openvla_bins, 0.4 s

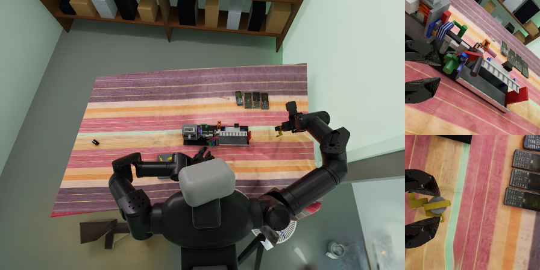R 502 -42 1264, -2 8 100, 98 -18 3, 39. L 32 97 1220, 37 -42 83, 54 82 18, 22. Camera 1286, -2 -30 -96

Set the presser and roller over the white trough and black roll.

128 125 119 128 128 128 0 128 128 128 128 128 128 62
